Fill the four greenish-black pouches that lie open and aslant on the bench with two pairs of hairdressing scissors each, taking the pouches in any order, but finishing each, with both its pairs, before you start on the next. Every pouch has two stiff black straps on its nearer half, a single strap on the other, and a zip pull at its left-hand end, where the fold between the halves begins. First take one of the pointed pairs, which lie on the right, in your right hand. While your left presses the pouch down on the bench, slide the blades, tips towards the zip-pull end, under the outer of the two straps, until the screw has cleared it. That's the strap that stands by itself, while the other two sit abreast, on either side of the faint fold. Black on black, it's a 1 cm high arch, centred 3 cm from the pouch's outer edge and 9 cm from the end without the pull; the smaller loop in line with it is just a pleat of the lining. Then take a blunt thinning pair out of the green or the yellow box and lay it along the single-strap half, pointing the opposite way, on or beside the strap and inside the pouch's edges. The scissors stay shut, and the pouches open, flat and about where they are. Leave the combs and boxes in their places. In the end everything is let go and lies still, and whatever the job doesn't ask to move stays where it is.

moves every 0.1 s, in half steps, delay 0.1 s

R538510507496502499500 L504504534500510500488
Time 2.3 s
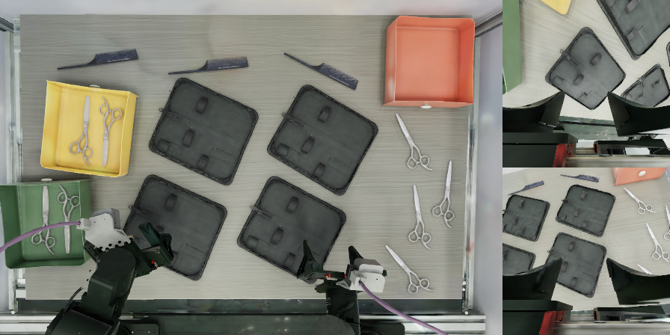C592 R542673206507552585598511486092 L445684205502587550592479533093

R574522512494506498500 L507508566500520500488
R620534518490510497493 L514512615503536500475
R637538523490506497494 L520500656511546496483
R636536528490500497491 L529488680518554494471
R631536531490494497500 L531486684519560492483
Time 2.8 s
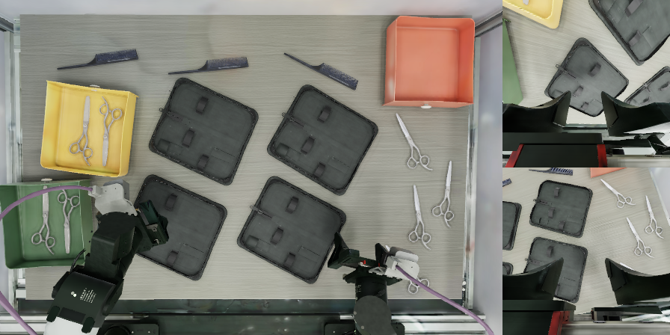C592 R567681208520560578595508470086 L445690221507590544596482521061

R624534536490490497493 L531488681518562494471
R622534542491488498500 L530492676518564494482
R624532546494488498493 L528494672515564494471
R630526551497488498500 L526496665512564494483
R636508560502488494493 L521504648508560496478
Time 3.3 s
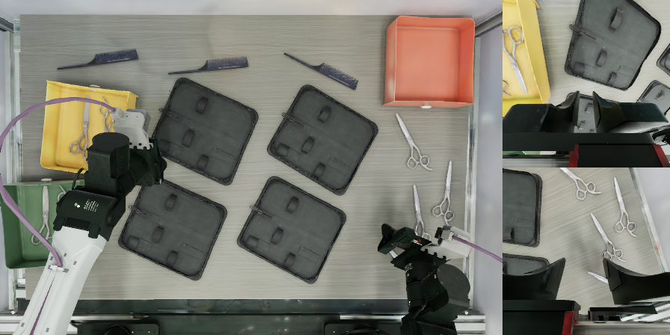C592 R593693208524572565592505461077 L449692252523587544597479491022

R647492575509490489500 L519514632505558497489
R639488573510490487495 L512532578500544497488
R626492563507492488500 L508542535498532496500
R583484550509490489500 L504530495495520496500
R546476541511490489500 L502506494498514496500
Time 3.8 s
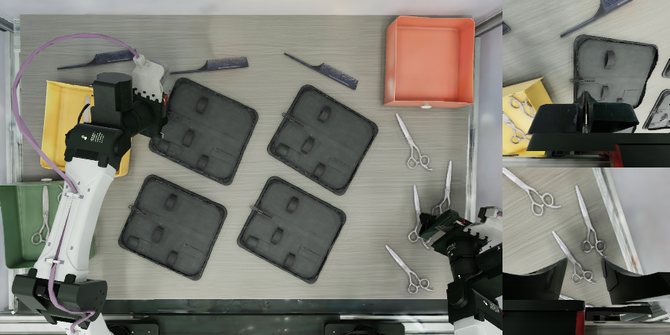C592 R619700215525577559590503457070 L451700273534586539592479466000

R518470532513490490500 L501496498501510496500
R512472527512492491500 L500496500501506496500
R510472526511492493500 L499496502501504496500
R512472524511494493500 L499496502501504496500
R512474524511494493500
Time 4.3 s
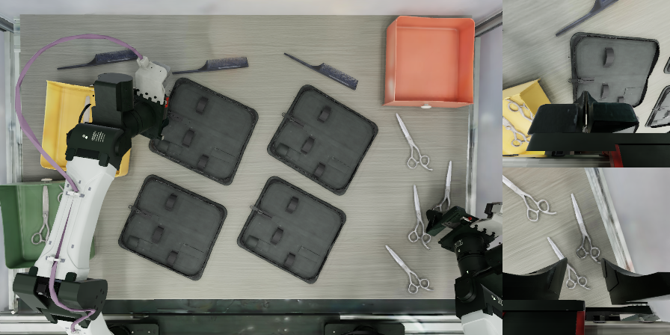C592 R620700216525576561592502460070 L452700273536585538590478463000

R511478519509496495500
R507486511507498498500
R503494502
R503496500
hold
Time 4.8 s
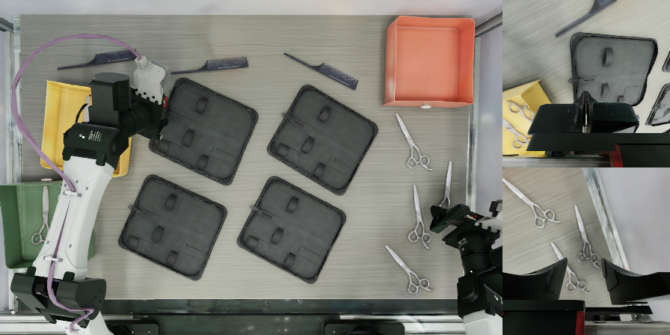C592 R621697219525572565593502462070 L451700273538585538590477462000

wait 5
R504518498500502500500
R508538499500504500500
R508546499
R502560494496504502500
R495566486493504505500
R494564485493504505500
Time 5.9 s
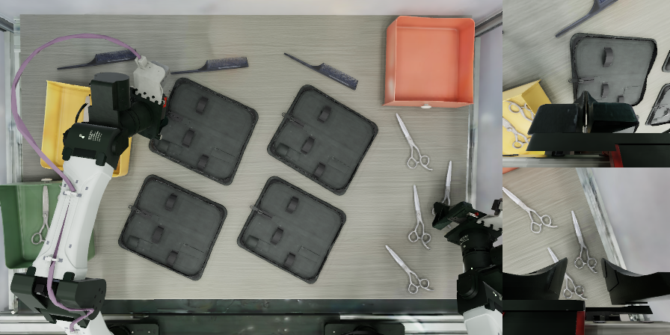C592 R624699221527570566592501462070 L451699273538585538590477462000

R494552485495504503500
R492544484495504503500
R491536483495502503500
R491534483492504504500
R489536481491504505500
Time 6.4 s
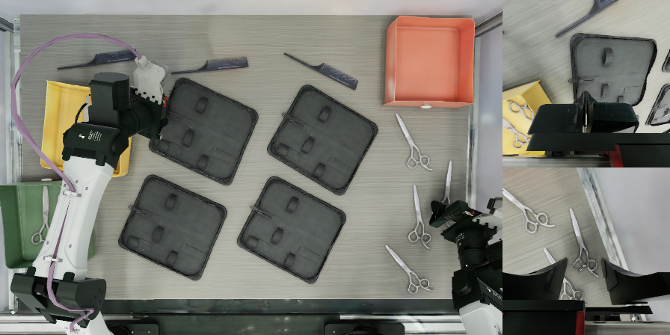C592 R624701222527569567592501462070 L451699273538585538590477462000

R490536480491504505500
R489534481491502505500
R493524487495502503500
R497510495
hold
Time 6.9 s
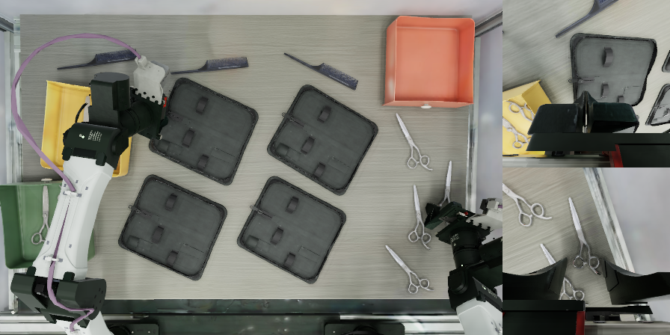C592 R623706219526571565592502461069 L451700273538585538590477462000

hold
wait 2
R497506498
R498508496
R498508496
R498508496
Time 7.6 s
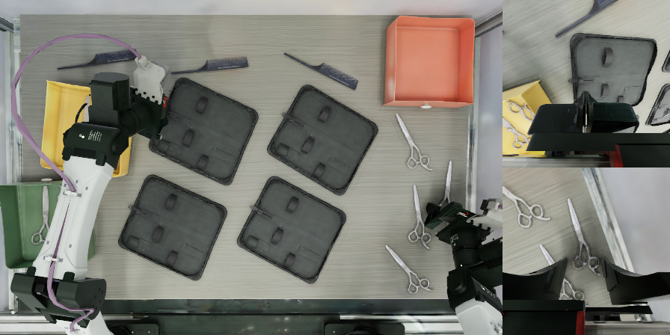C592 R623706219527571565592501461069 L451700273538585538590477462000

R497508495
R497508495
R495508493
R495508493
R495508493
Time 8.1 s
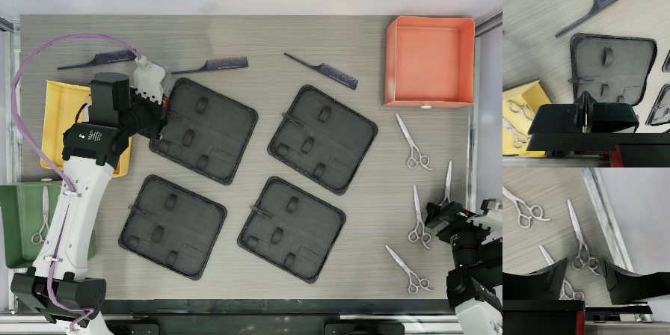C592 R623706220527570566592501461069 L451700273538585538590477462000

R495508493
R495508493
R495508493
R495508493496502502460
R497508495496502502460
R495508493495500503460
